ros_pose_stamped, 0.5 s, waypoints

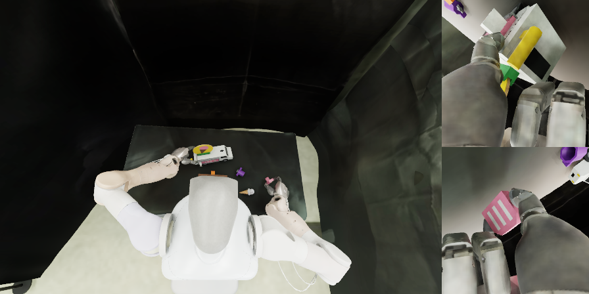R 313 -355 49, 51 28 -81, -49 87 -1, 43, tips -50 -72 201, -47 -127 201, -22 -78 98, -3 -80 91, 16 -86 80. L 468 132 81, 9 -58 -81, 98 18 -2, 73, tips -54 57 198, -54 146 198, -25 79 97, -3 80 94, 15 86 83. Camera -11 -22 1219, 44 -1 -90, 1 -100 2
right_pose: {position: {x: 0.3127, y: -0.3546, z: 0.0491}, orientation: {x: -0.245, y: 0.920, z: 0.074, w: 0.298}}
right_gripper: {position: 0.0430}
right_thumb: {thumb_x: -0.0495, thumb_y: -0.0718, thumb_z: 0.2007}
right_index: {index_x: -0.0475, index_y: -0.1267, index_z: 0.2006}
right_middle: {middle_x: -0.0218, middle_y: -0.0784, middle_z: 0.0975}
right_ring: {ring_x: -0.0025, ring_y: -0.0796, ring_z: 0.0908}
right_little: {little_x: 0.0156, little_y: -0.0857, little_z: 0.0804}
left_pose: {position: {x: 0.4676, y: 0.1317, z: 0.0812}, orientation: {x: 0.607, y: 0.732, z: -0.204, w: 0.233}}
left_gripper: {position: 0.0731}
left_thumb: {thumb_x: -0.0543, thumb_y: 0.0567, thumb_z: 0.1985}
left_index: {index_x: -0.0542, index_y: 0.1457, index_z: 0.1984}
left_middle: {middle_x: -0.0246, middle_y: 0.0785, middle_z: 0.0975}
left_ring: {ring_x: -0.0028, ring_y: 0.0800, ring_z: 0.0936}
left_little: {little_x: 0.0150, little_y: 0.0856, little_z: 0.0829}

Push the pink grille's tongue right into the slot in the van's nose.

right_pose: {position: {x: 0.3456, y: -0.3324, z: 0.0645}, orientation: {x: -0.407, y: 0.804, z: 0.320, w: 0.293}}
right_gripper: {position: 0.0237}
right_thumb: {thumb_x: -0.0497, thumb_y: -0.0714, thumb_z: 0.2007}
right_index: {index_x: -0.0472, index_y: -0.1261, index_z: 0.2005}
left_pose: {position: {x: 0.4673, y: 0.1310, z: 0.0812}, orientation: {x: 0.606, y: 0.733, z: -0.204, w: 0.232}}
left_gripper: {position: 0.0540}
left_thumb: {thumb_x: -0.0545, thumb_y: 0.0563, thumb_z: 0.1984}
left_ring: {ring_x: -0.0028, ring_y: 0.0801, ring_z: 0.0934}
